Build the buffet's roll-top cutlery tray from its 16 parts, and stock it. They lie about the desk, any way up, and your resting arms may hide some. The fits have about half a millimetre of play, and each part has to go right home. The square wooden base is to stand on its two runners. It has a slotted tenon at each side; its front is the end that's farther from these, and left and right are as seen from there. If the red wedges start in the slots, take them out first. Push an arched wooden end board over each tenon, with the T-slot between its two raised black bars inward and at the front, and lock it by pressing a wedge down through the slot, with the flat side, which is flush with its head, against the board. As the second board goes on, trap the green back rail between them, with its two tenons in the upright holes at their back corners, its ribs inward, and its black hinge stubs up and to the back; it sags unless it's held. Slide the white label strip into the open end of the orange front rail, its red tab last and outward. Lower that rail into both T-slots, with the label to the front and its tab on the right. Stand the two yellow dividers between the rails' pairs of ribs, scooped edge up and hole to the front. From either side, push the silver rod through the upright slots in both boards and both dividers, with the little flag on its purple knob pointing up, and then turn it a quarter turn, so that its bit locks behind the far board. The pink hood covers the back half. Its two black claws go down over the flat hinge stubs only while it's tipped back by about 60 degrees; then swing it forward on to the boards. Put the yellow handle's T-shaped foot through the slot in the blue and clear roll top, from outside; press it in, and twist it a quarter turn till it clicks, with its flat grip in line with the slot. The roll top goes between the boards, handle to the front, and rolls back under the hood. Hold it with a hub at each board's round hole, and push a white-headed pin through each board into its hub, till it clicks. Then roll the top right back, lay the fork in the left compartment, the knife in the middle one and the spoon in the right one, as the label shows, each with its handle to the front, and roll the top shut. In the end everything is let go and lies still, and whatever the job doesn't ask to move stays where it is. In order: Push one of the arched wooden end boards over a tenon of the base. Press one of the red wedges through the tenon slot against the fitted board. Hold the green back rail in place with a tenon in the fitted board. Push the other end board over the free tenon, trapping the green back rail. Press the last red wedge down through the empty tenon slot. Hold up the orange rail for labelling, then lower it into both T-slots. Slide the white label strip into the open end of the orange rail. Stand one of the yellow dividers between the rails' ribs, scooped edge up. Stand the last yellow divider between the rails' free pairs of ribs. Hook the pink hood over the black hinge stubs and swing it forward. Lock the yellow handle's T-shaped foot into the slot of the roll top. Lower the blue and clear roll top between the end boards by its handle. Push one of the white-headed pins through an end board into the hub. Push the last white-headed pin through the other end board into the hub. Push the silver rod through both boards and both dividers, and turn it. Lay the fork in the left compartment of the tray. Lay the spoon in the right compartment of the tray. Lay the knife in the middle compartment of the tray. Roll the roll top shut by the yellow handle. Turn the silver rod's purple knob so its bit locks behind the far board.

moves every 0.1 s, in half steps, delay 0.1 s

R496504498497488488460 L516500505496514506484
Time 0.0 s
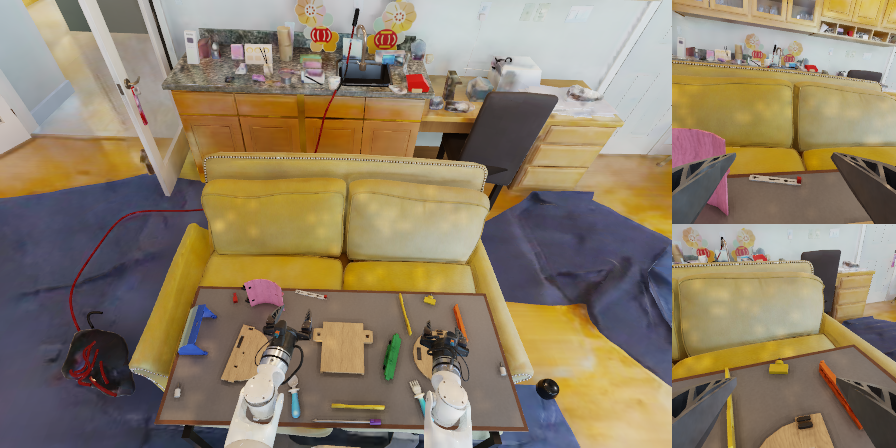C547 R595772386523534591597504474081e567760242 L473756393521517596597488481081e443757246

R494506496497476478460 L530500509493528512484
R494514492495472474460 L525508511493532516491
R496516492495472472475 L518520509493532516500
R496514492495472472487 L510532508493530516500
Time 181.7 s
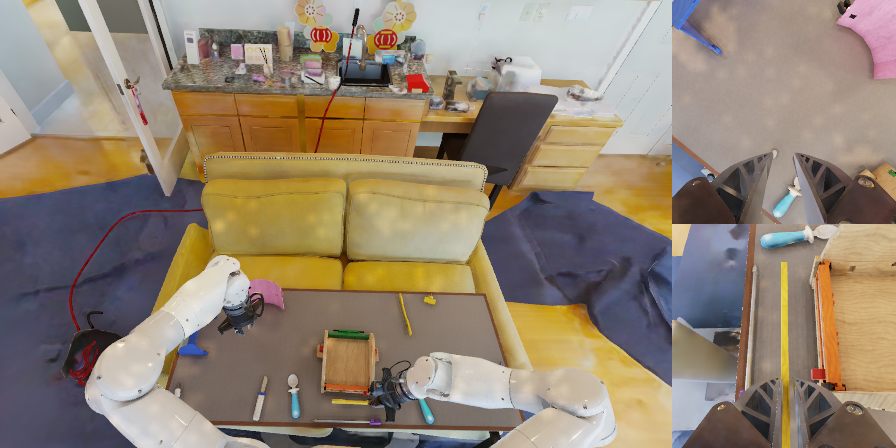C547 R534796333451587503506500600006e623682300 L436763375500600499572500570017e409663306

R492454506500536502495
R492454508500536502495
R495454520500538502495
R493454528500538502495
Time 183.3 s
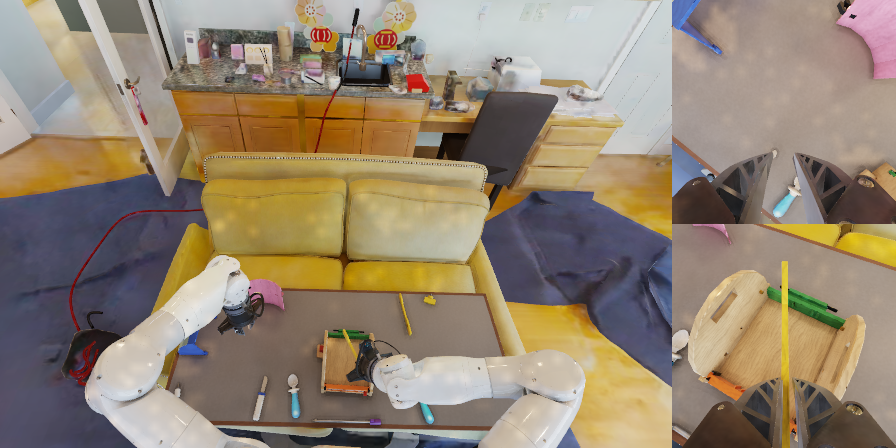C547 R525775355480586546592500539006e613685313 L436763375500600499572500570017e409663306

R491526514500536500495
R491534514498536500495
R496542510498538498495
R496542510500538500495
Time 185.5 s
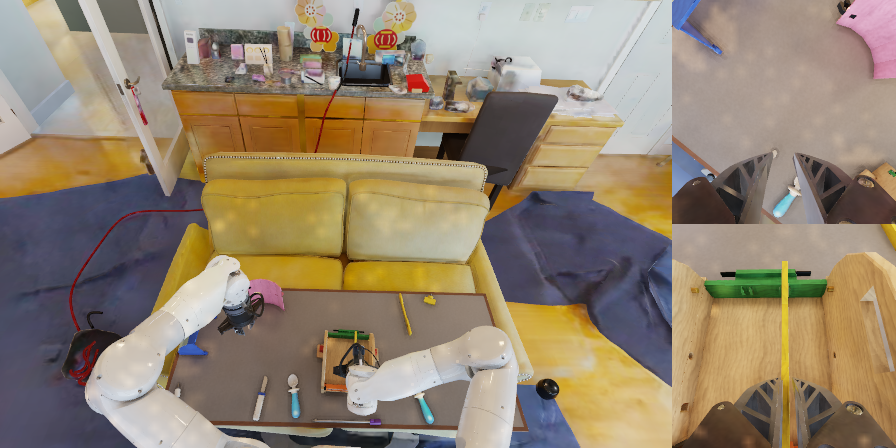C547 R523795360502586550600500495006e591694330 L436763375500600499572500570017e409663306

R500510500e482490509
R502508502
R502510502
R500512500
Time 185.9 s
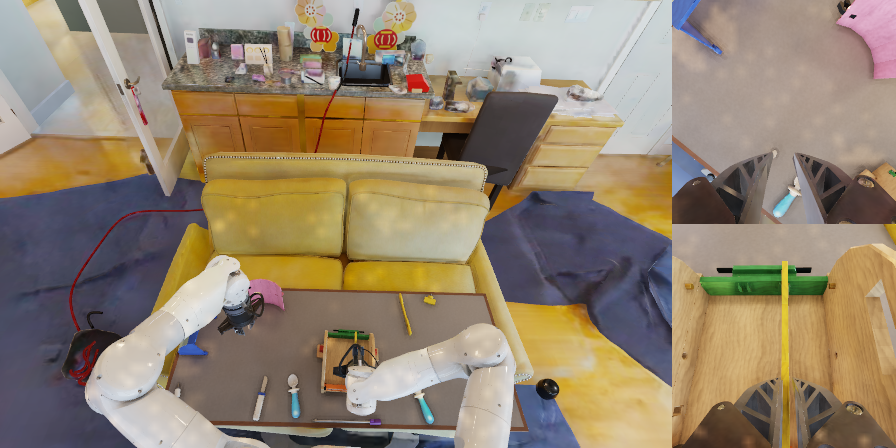C547 R523796360503586551600500495006e589693331 L436763375500600499572500570017e409663306

R500518496
R500522494
R500516496e488498505
R502514496e488496505
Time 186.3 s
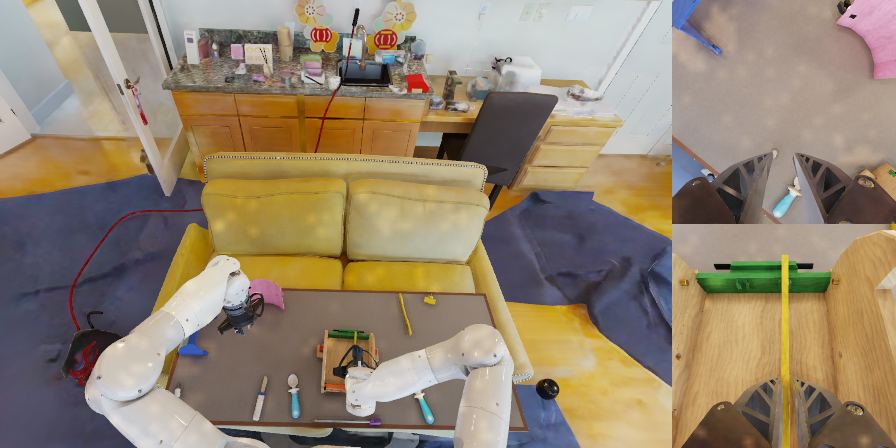C547 R523799360503586551600500494006e588694331 L436763375500600499572500570017e409663306

R502514498
R502514498
R502514496
R500514496
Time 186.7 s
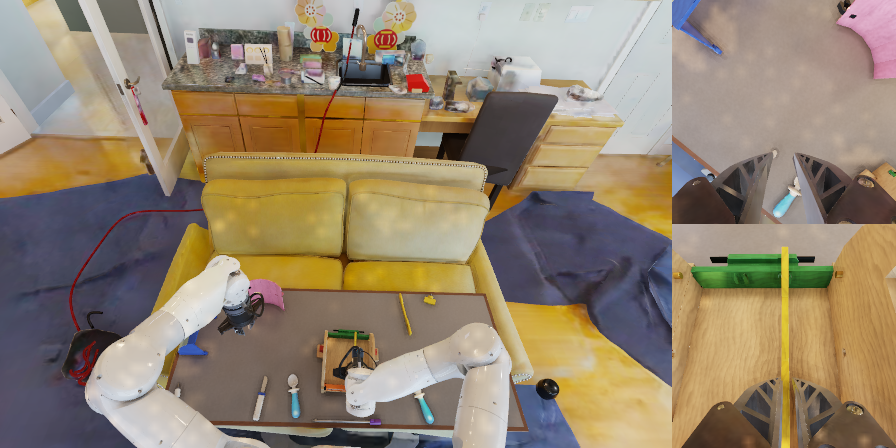C547 R523801361503586551600500495006e587694331 L436763375500600499572500570017e409663306

R500514496
R502516496
R502516496
R502516496
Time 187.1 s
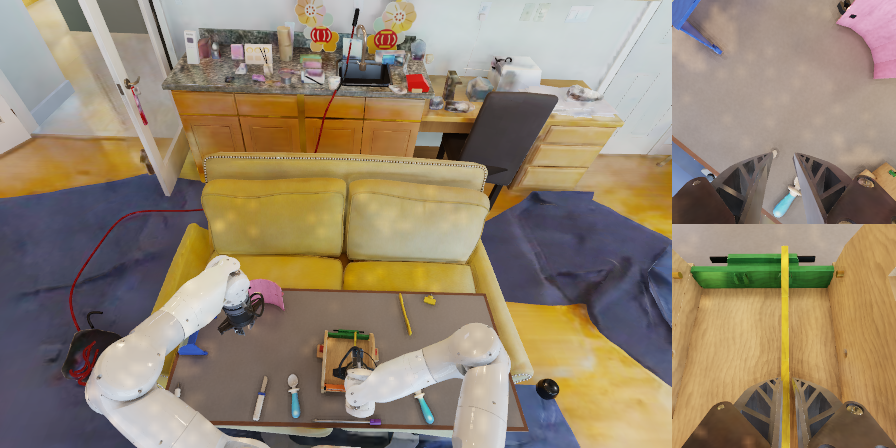C547 R523801361503586551600500495006e587694331 L436763375500600499572500570017e409663306

R502516496
R502516496
R502516494
R502514494
R502514494
R502514494
R502514494
R502514494
R502514494
R502514494
R502514494
R502512494
R502512494
R502506492494500500495
R502498492490500500495
R502490490488500501495
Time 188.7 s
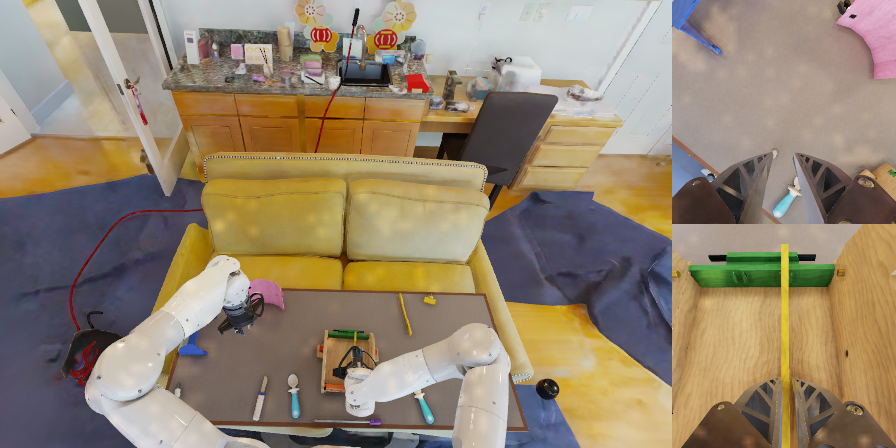C547 R523801361503587550600500495006e587694331 L436763375500600499572500570017e409663306

R502484494488500501495
R500480498490500500495
R498480498490500500495
R498480498490500500495
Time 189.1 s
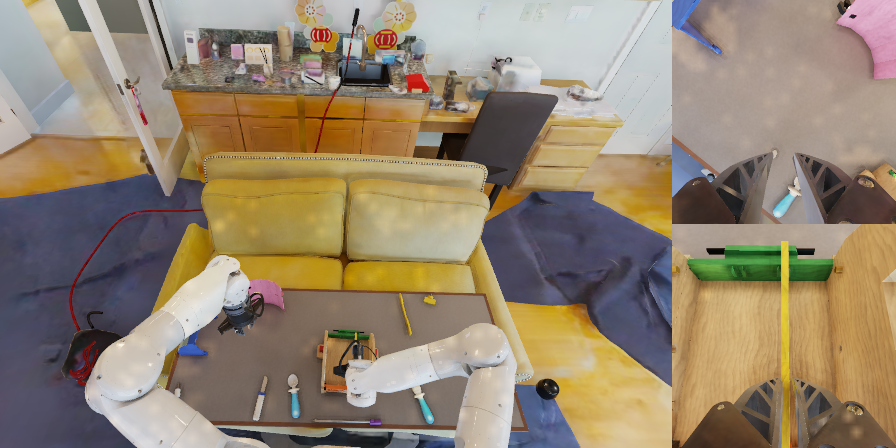C547 R523799359503591542600499495006e590692330 L436763375500600499572500570017e409663306

R500480498490502500495
R500486502
R500494506
hold
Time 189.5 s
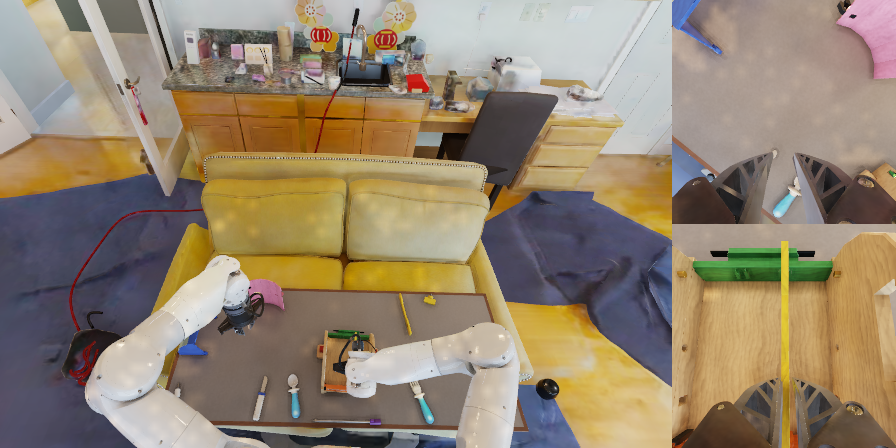C547 R523796359503593537600499494006e591690330 L436763375500600499572500570017e409663306

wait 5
R500504500
R500506500
R500508498
R500510498502500500495
R498510498
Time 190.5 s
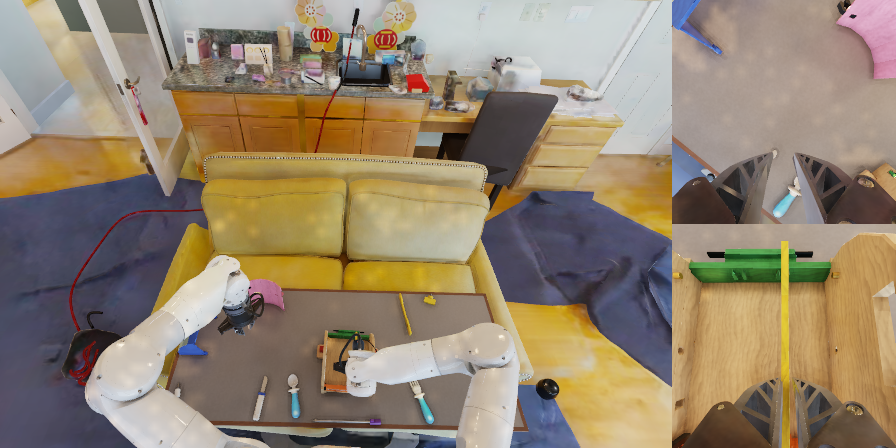C547 R523796359503593538600499494006e591691330 L436763375500600499572500570017e409663306

R498510496
R498508494
R498508492
R498508492496498502495
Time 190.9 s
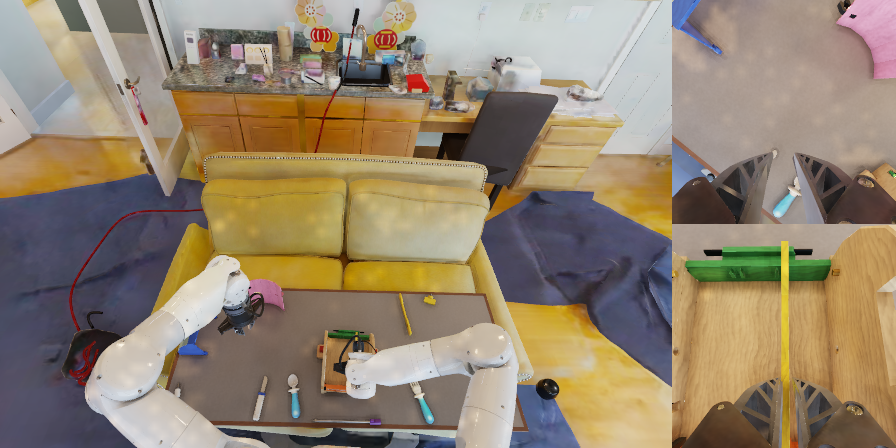C547 R524798359503592538600499493006e590691330 L436763375500600499572500570017e409663306

R498508494494498500495
R500508498494500500495
R500510500494500500495
R500514500
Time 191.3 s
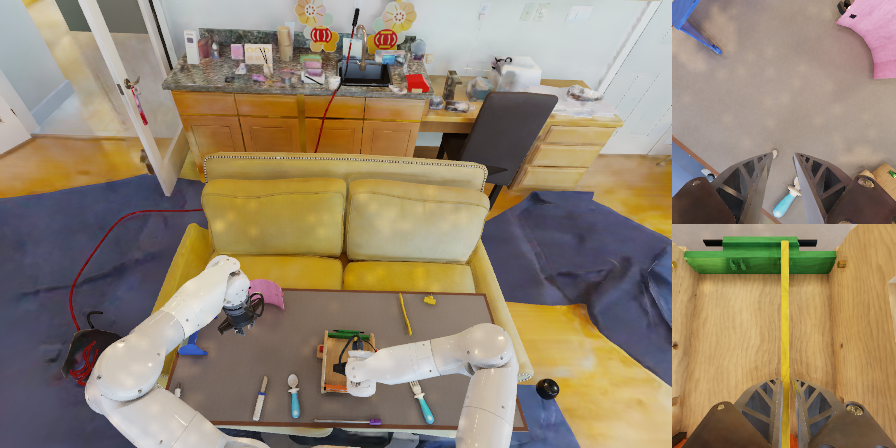C547 R523799358503594535600499495006e590692330 L436763375500600499572500570017e409663306

R500514500
R500516500
R500516500
R500516502
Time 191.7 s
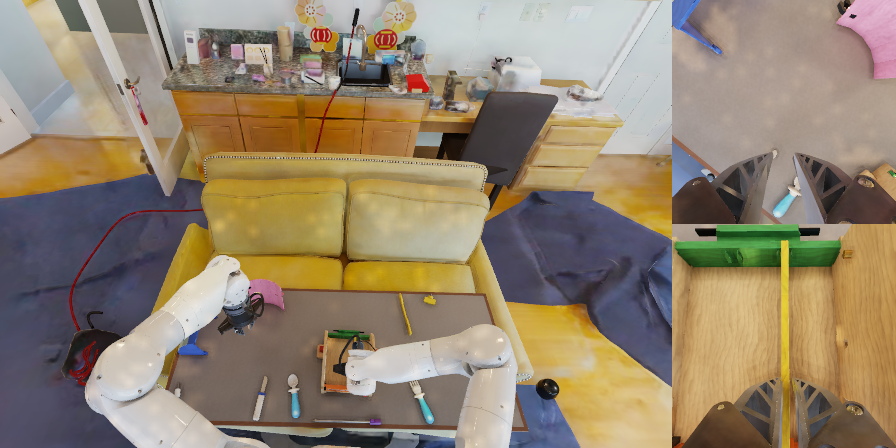C547 R523801358502594534600499494006e590693330 L436763375500600499572500570017e409663306

R500514502
R500510500
R500508500
R500506500
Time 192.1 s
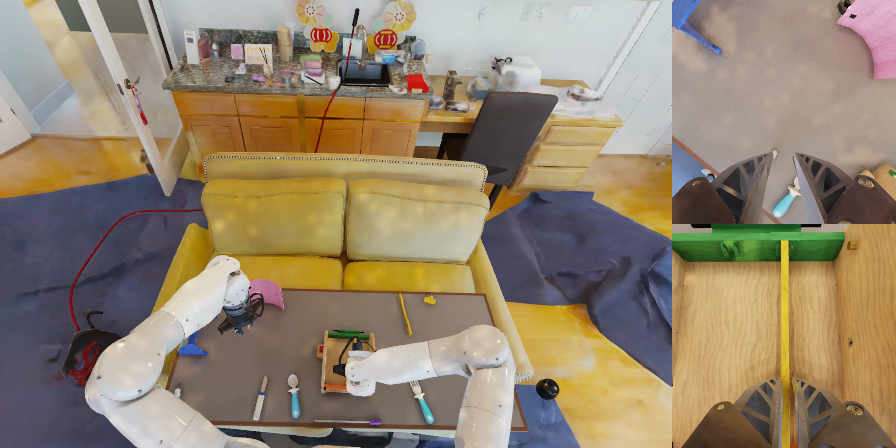C547 R523803358502594534600499494006e590694330 L436763375500600499572500570017e409663306

R500506502
R500504500
R500504500
R500504500
R500504500
R500504500
R500504500
R500504500
R500504500
R500504500
R500504500
R500504500
R500504500500500500514
R500504500500500500513
R500504500500500500510
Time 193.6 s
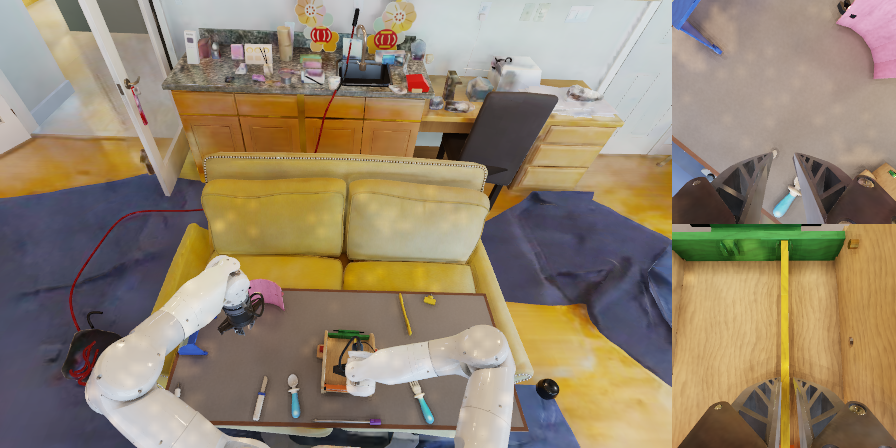C547 R523803359503594534600499494012e590694330 L436763375500600499572500570017e409663306

hold
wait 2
R500492494
R499482488
R499458476
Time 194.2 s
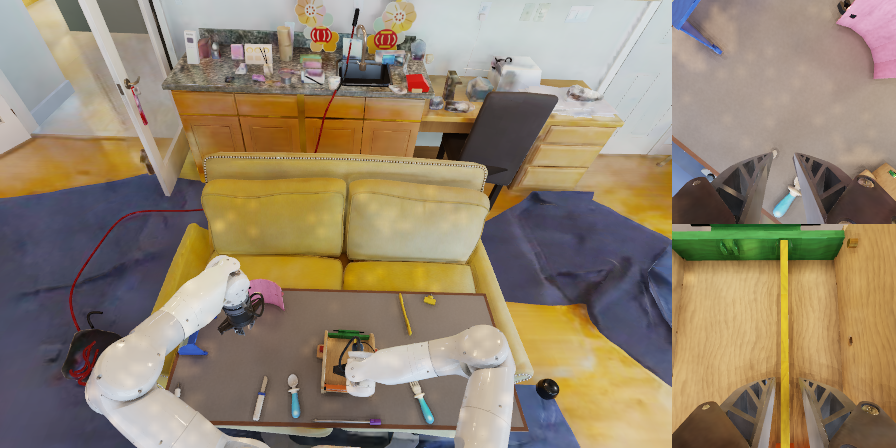C547 R523803358503594534600499494018e590694330 L436763375500600499572500570017e409663306

R497442468
R501430484502498502508
R508424502502496502508
R513408513504496500505
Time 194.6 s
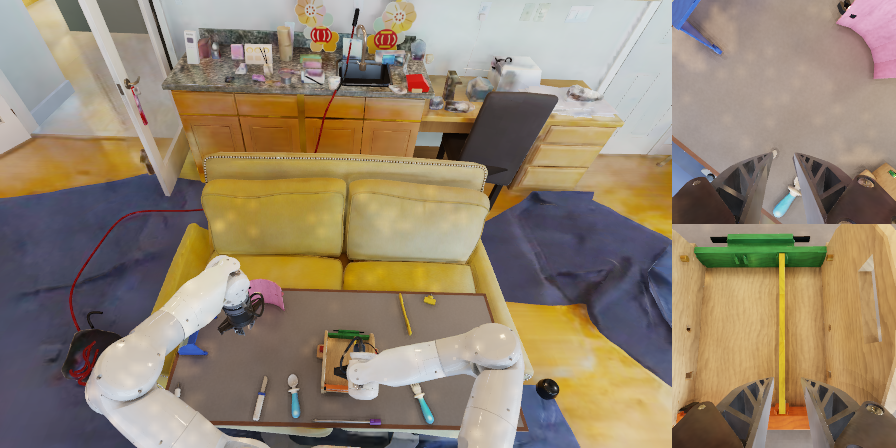C547 R524791354502594534600499494023e594688328 L436763375500600499572500570017e409663306

R513396515506496500500
R515392517506494502500
R519392519506494502500
R534402533506496502500
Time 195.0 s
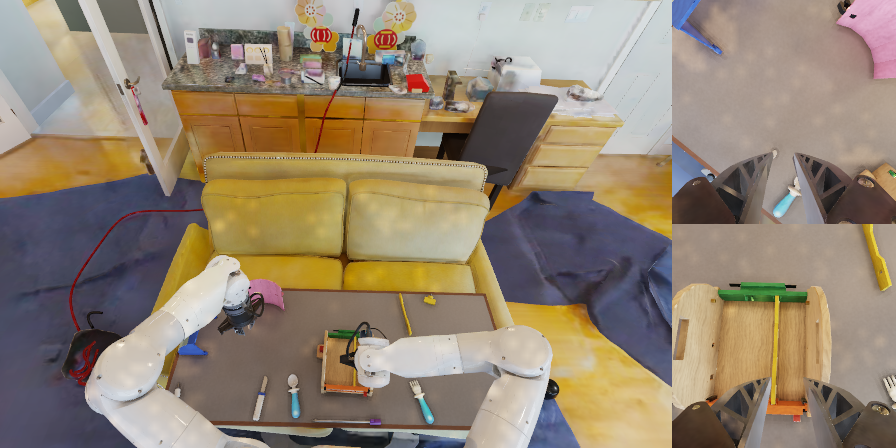C547 R528771357501593536600499498025e601678322 L436763375500600499572500570017e409663306

R546412542508496502500e554480450
R554442546506498500500e550496454
R554468544504498500500
R554480544504498500500
